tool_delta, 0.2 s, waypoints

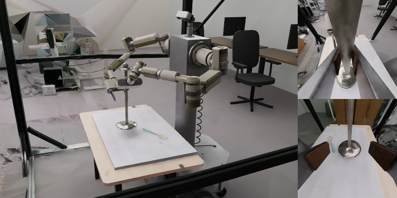R -197 660 1832, 36 51 -78, -91 0 -42, 84. L -149 557 1729, -22 51 83, 97 1 25, 18. Camera 880, 0 34 94, 100 0 0

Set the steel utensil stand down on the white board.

L516499529500500499482
